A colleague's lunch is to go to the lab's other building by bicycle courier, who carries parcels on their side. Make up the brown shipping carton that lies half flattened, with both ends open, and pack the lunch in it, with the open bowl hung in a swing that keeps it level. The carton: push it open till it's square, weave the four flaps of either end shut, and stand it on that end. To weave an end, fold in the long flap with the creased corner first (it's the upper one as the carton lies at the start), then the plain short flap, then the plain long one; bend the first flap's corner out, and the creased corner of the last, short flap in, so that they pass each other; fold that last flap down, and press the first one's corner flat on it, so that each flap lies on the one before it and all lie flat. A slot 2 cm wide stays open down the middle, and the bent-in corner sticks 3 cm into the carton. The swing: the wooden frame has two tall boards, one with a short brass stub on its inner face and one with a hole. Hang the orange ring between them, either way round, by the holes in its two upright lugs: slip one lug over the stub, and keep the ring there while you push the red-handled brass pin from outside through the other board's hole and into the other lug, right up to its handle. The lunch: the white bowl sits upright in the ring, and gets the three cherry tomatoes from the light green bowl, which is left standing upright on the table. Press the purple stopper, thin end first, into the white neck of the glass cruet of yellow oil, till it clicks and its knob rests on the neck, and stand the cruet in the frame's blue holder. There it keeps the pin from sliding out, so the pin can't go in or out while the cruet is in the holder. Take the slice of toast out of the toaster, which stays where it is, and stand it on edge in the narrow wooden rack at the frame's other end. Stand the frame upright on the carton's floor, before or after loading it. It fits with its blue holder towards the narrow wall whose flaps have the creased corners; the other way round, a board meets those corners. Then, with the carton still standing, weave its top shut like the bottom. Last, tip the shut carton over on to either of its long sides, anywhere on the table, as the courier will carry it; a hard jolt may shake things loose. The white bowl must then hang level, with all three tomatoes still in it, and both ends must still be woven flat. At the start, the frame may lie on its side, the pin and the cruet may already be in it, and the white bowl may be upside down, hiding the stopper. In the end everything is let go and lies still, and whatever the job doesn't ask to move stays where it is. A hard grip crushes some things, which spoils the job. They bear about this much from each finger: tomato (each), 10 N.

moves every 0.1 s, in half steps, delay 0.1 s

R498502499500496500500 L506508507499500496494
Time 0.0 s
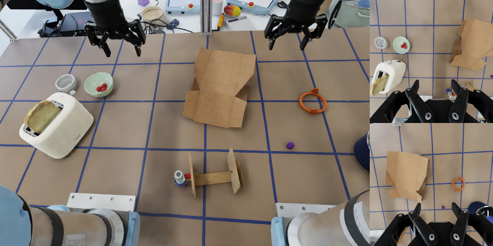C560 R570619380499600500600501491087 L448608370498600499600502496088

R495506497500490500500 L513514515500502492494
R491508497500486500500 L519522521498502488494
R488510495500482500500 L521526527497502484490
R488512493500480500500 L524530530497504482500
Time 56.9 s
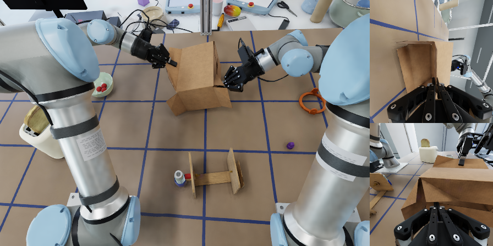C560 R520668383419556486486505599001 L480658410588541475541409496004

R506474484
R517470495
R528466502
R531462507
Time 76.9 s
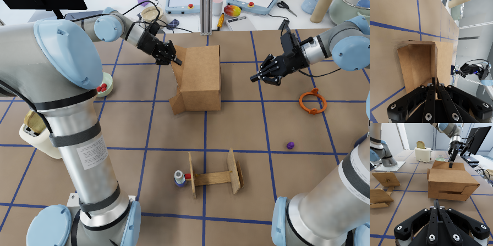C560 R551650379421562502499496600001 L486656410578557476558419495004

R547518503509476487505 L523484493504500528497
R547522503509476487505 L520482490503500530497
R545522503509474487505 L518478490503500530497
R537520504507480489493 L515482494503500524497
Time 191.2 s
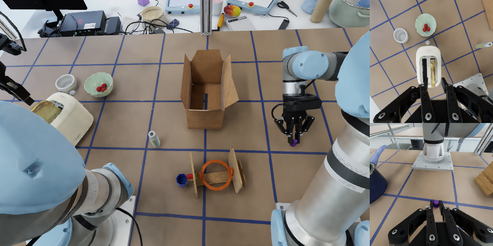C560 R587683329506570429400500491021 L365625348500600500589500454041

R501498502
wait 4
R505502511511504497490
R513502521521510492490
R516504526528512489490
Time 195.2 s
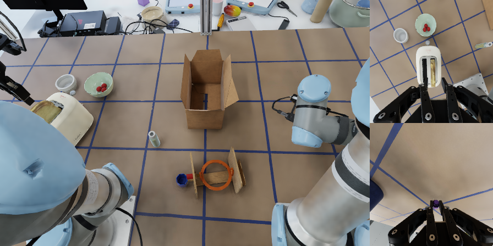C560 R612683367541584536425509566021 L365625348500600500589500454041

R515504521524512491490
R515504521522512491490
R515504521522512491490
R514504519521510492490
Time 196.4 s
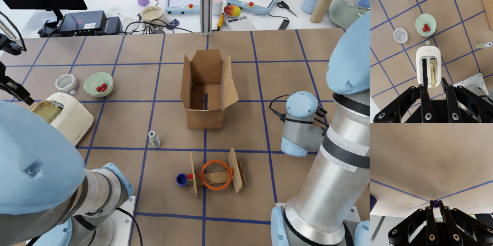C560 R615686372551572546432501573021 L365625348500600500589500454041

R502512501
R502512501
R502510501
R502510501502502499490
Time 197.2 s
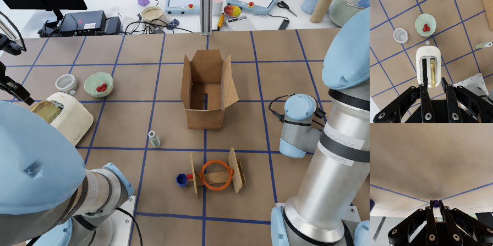C560 R616688373552571547433500574021 L365625348500600500589500454041

R500508500
R500508500
R499510498
R499510498
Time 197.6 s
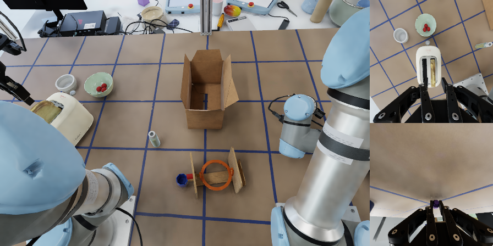C560 R616688373552571547433500574021 L365625348500600500589500454041

R499510498
R499506498
R500504500
R502502499
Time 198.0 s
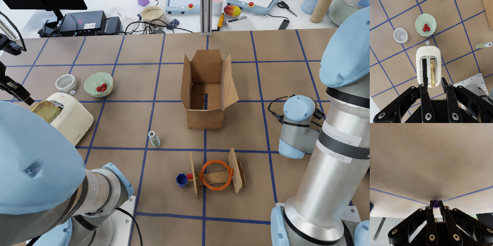C560 R616689373552571547433500574021 L365625348500600500589500454041

hold
hold
R500502500500500500519
R500502500500500500519
R500500500500500500519
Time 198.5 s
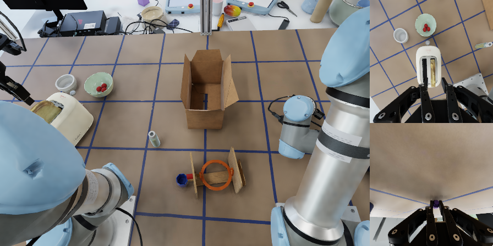C560 R616690373552571547433500574021 L365625348500600500589500454041

R500500500500500500519
R500500500500500500513
hold
hold
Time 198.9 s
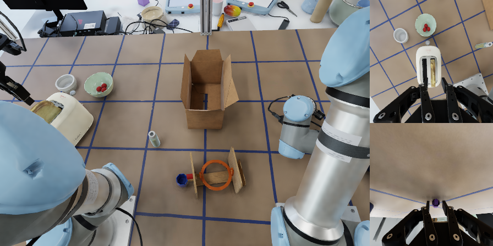C560 R616690373552571547433500574040 L365625348500600500589500454041

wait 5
R499488498492500509500
R499478498482500518500
R499472498480500523500
R500468500474500531500
R500468500467500537500
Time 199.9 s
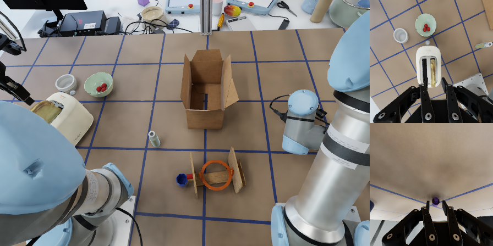C560 R616688373547578542433500574040 L365625348500600500589500454041

R502472501463500542500
R505474503459500546500
R506480505457500546500
R508484506458500548500
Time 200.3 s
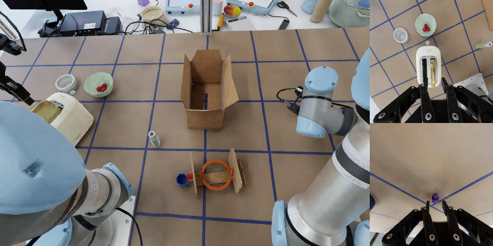C560 R616685373532590529433500574040 L365625348500600500589500454041

R508488506458500548500
R511490507456500549500
R511492507456500549500
R511492507456502549500
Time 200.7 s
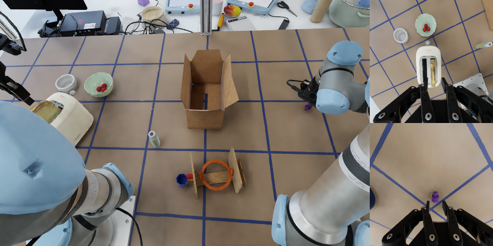C560 R617684374513598511433500574040 L365625348500600500589500454041

R511494507456502549500
R511494507456502549500
R511494509456500549500
R511494509458500548500
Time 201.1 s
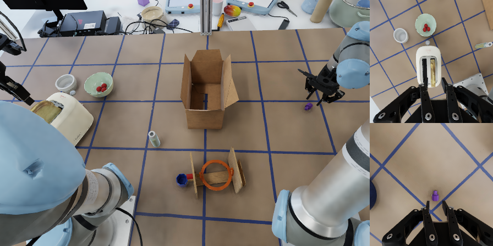C560 R619684375493599493433500574040 L365625348500600500589500454041

R509496508468500539500
R508496506469500536500
R508496506470500534500
R506498507472500531500
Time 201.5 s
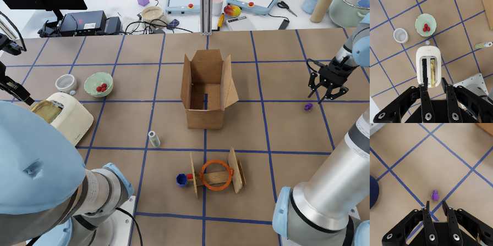C560 R620683376476595479433500574040 L365625348500600500589500454041

R506498507473500529500
R506498507475500528500
R506498505476500526500
R506498505478500525500
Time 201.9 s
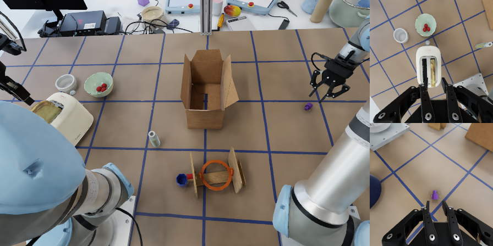C560 R621683377465588468433500574040 L365625348500600500589500454041

R506498505480500523500
R506498505481500520500
R506498505481500520500
R505498503481500520500
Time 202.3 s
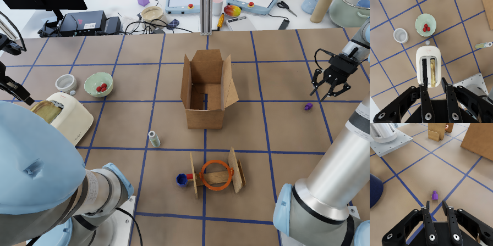C560 R621683378457582461433500574040 L365625348500600500589500454041

R505498503483500520500
R503498503486500515500
R503498503486500515500
R503498503486500515500
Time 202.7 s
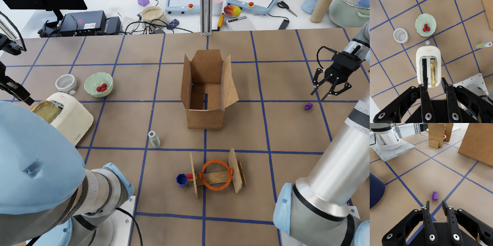C560 R622683378451575456433500574040 L365625348500600500589500454041

R503498503484500517500
R505498503485500519500
R506498505483500520500
R505498503486500515500
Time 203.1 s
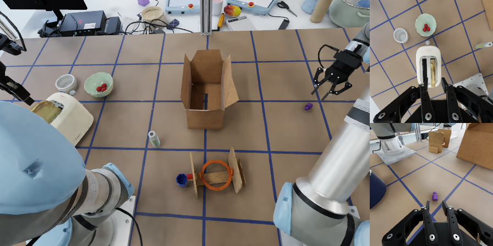C560 R622682379446569451433500574040 L365625348500600500589500454041

R502500501491500511500
R501500502493500506500
hold
hold
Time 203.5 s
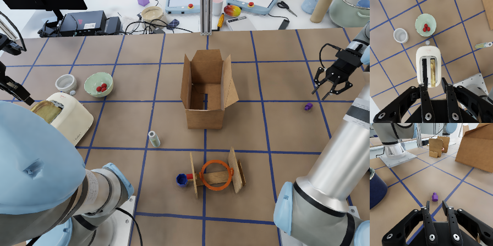C560 R623682379443564449433500574040 L365625348500600500589500454041

hold
hold
hold
hold
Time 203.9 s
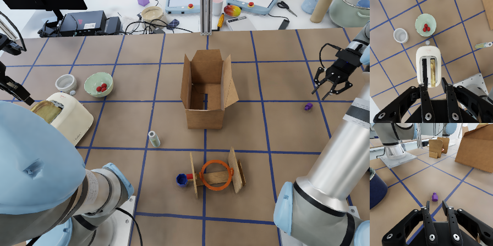C560 R623682379443564448433500574040 L365625348500600500589500454041

hold
R494508493
R488516487
R480522481
R476526476502502499500
R480518481
R479520479
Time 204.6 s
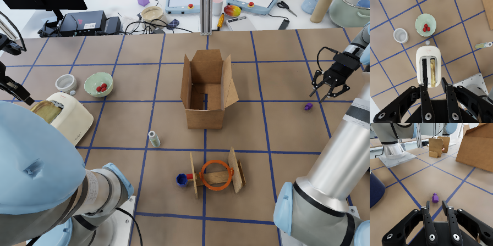C560 R620686377443564448433500574040 L365625348500600500589500454041

R477522480
R477524480
R480518483
R486512488
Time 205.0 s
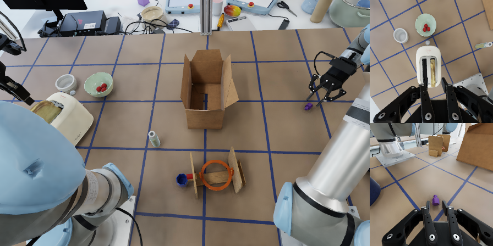C560 R618688374443564449433500575040 L365625348500600500589500454041

R491506492
R494504493
R494502495
R497500497500500500460
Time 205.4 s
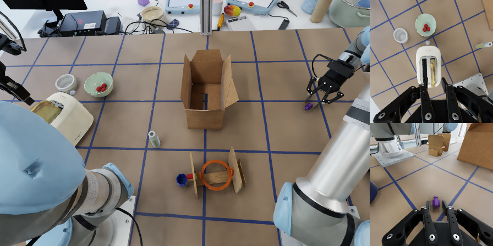C560 R617690373443564449433500575040 L365625348500600500589500454041

R498500499500500500460
R500498500500500500460
hold
R500498500500500500474
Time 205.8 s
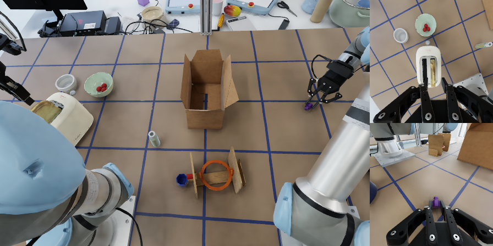C560 R616690373443564449433500575021 L365625348500600500589500454041

R500498500500500500479
R500498500500500500479
R500498500500500500479
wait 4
R501496502
R501492502
R501484502
R500478500
R500476500
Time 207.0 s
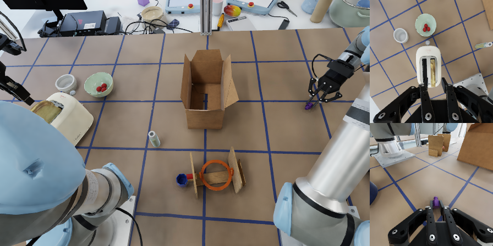C560 R616688373443564449433500575021 L365625348500600500589500454041

R500474500
R500474500
R500476500
R500480500
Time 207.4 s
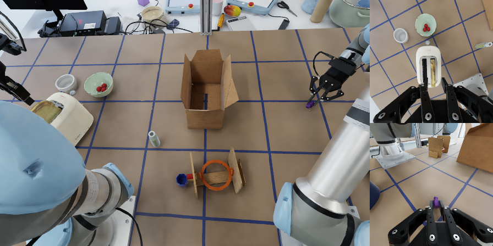C560 R616685373443564449433500575021 L365625348500600500589500454041

R500482500
R500484500
R500484500
R500486500
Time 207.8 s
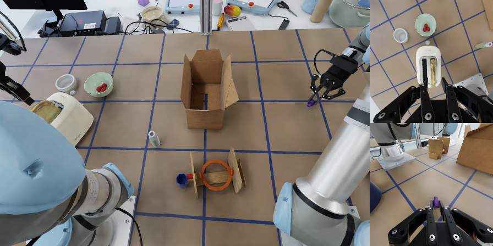C560 R616683373443564449433500575021 L365625348500600500589500454041

R501486502
R501488502
R501490502
R500490500
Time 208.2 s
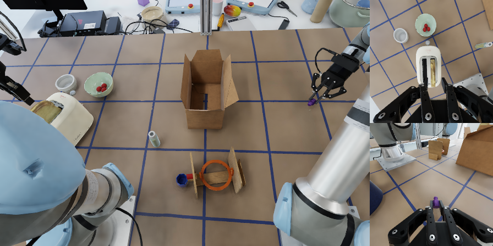C560 R616681373443564449433500575021 L365625348500600500589500454041

R500490500
R500492500
R500492500
R500492500
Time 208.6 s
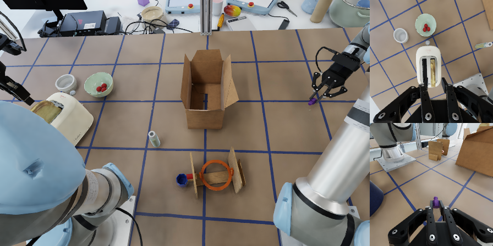C560 R616680373443564449433500575021 L365625348500600500589500454041

R500492500
R500492500
R500492500
R500492500
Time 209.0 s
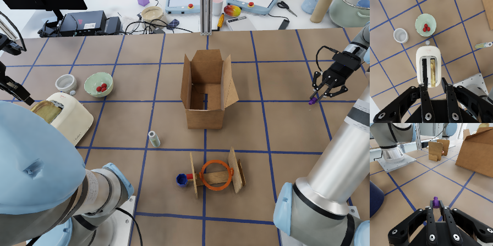C560 R616679373443564449433500575021 L365625348500600500589500454041

R500492500
R500494500
R501496502
R501498502
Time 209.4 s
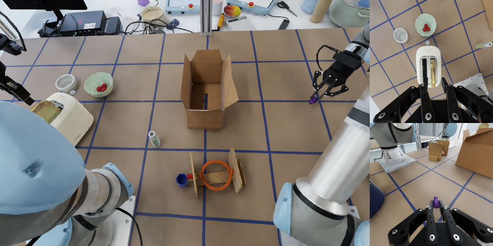C560 R616679373443564449433500575021 L365625348500600500589500454041

R501498502
R500500500
hold
R491494497499502496490
R480488496498506492490
R471482492497508490490
R464480492498510488490
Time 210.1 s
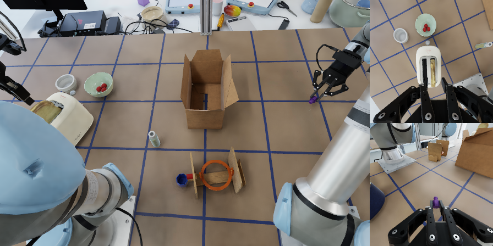C560 R615677373443565449434501575021 L365625348500600500589500454041

R462478491498510488490
R460476491498510488490
R459476489498510488490
R462476491498510488490
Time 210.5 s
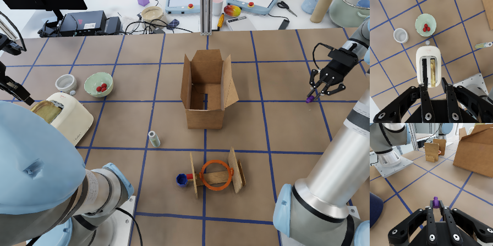C560 R610674372444567451438505578021 L365625348500600500589500454041

R462476491498510488490
R460476491496510487490
R460476491496510487490
R459476489496510487490
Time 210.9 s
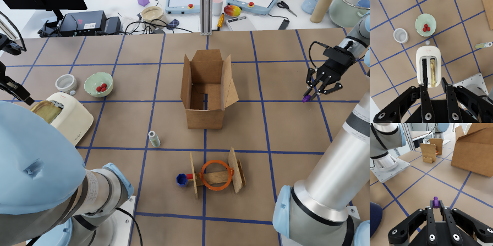C560 R606671371446570453441509581021 L365625348500600500589500454041

R459476489498510486490
R459476489498512486490
R457476490498512486490
R460478491498510488490
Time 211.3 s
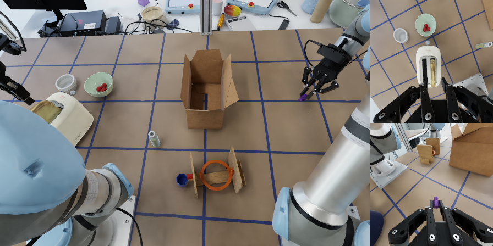C560 R601668370448572454446513583021 L365625348500600500589500454041

R460478491498510488490
R460476491498510488490
R459476489497510489490
R459476489497510489490
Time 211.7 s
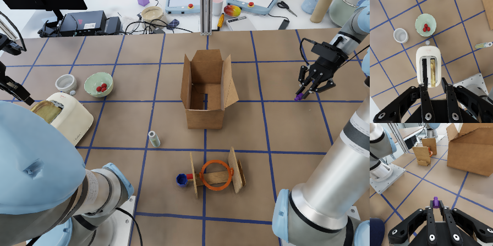C560 R596665369450575456450517585021 L365625348500600500589500454041

R459476489496510487490
R459476489498510486490
R459476489498512486490
R462476491498510488490
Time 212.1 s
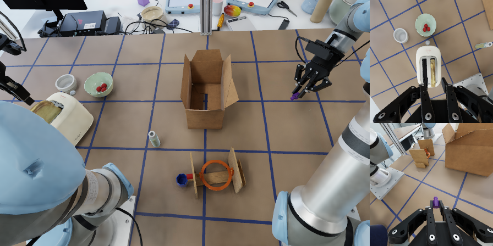C560 R591662368452577457455520587021 L365625348500600500589500454041

R460476491498510488490
R460476491498510488490
R460476491497510489490
R459476489496510487490
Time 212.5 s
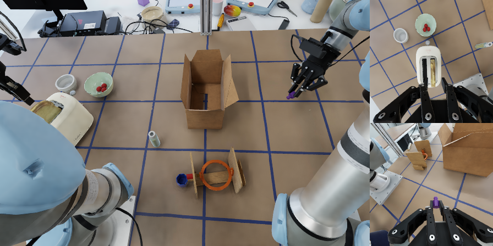C560 R586659367455579459460523589021 L365625348500600500589500454041

R459476489496512487490
R459476489498512486490
R459476489498512486490
R462478491498510488490
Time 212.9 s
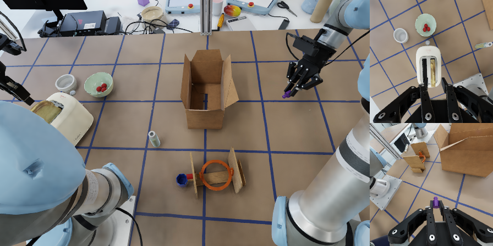C560 R581656366457581460465527590021 L365625348500600500589500454041

R462478491498510488490
R462478491498510488490
R459478489496510487490
R459476489496510487490
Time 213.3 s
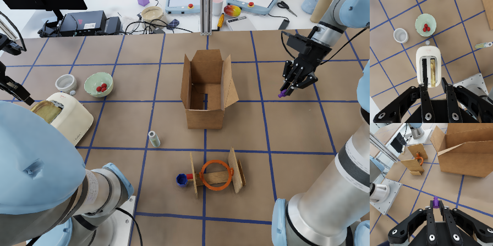C560 R577653365460583461471529591021 L365625348500600500589500454041

R459476489496510487490
R459476489498510486490
R459476489498510486490
R462478491498510488490
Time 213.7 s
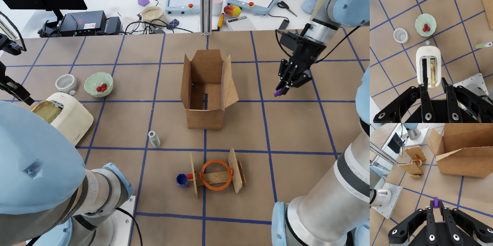C560 R572650364463584461476532592021 L365625348500600500589500454041

R462478491498510488490
R462478491498510488490
R462476491498510488490
R461476489496510487490
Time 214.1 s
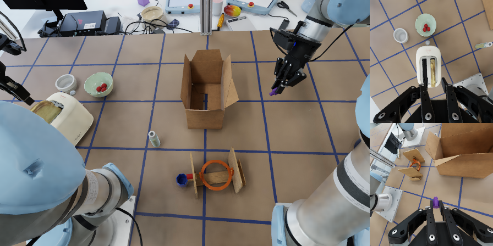C560 R567647363465586462482533593021 L365625348500600500589500454041

R459476489496510487490
R459476489496512487490
R460474491498512486490
R462476491498510488490
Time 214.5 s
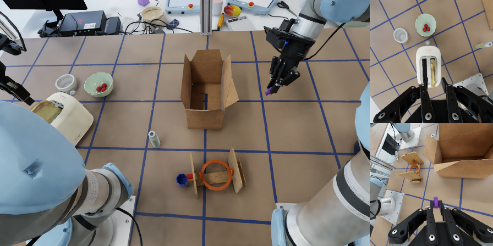C560 R562644361468587463488535593021 L365625348500600500589500454041

R462476492498510488490
R462476492498510488490
R462474491498510486490
R462474491498510486490
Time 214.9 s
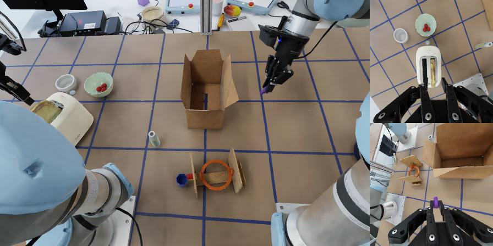C560 R557641361471588463494537593021 L365625348500600500589500454041

R460474491498510486490
R460474491498510486490
R460474491498510486490
R462476491497510489490
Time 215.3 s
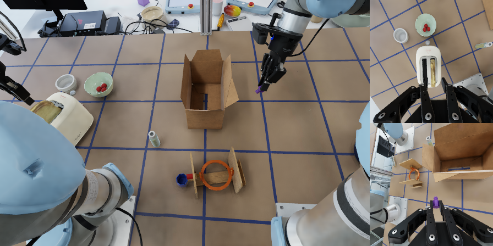C560 R552638359475590464500538593021 L365625348500600500589500454041

R462476491497510489490
R462478491497510489490
R460478491498510486490
R460478491498512486490
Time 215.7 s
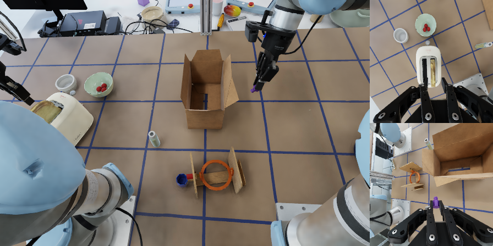C560 R548635358478590463506539592021 L365625348500600500589500454041

R459476489498512486490
R457476490498512486490
R457476490498510486490
R462478491498510488490
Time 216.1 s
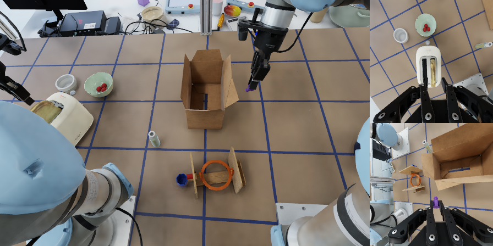C560 R543632357481591464512539591021 L365625348500600500589500454041

R460484491498510488490
R460488491497510489490
R457492490496510487490
R455494490496510487490
